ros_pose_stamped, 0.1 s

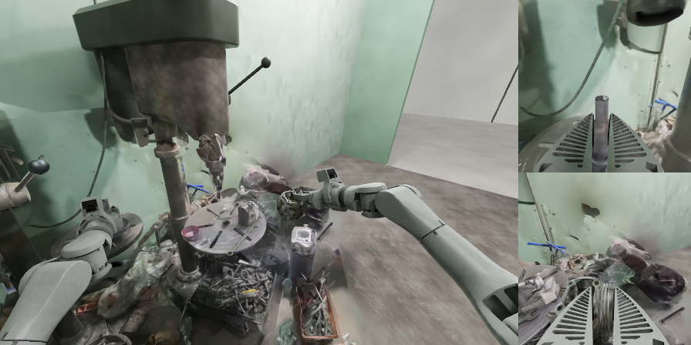R 767 -148 106, 80 39 -45, 43 -90 -2, 35. L 637 552 110, 84 50 -24, 51 -86 -1, 26. Base. Camera 29 25 545, 91 -1 -42, 0 -100 1
right_pose: {position: {x: 0.7672, y: -0.1483, z: 0.1056}, orientation: {x: -0.833, y: -0.180, z: -0.509, w: 0.123}}
right_gripper: {position: 0.0349}
left_pose: {position: {x: 0.6372, y: 0.5518, z: 0.1097}, orientation: {x: -0.760, y: -0.206, z: -0.594, w: 0.165}}
left_gripper: {position: 0.0257}
base: {forward: 0.0000, left: 0.0000, turn_left: 0.000}

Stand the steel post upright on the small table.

right_pose: {position: {x: 0.7672, y: -0.1483, z: 0.1056}, orientation: {x: -0.833, y: -0.180, z: -0.509, w: 0.124}}
right_gripper: {position: 0.0000}
left_pose: {position: {x: 0.6443, y: 0.5578, z: 0.1063}, orientation: {x: -0.759, y: -0.209, z: -0.593, w: 0.168}}
left_gripper: {position: 0.0000}
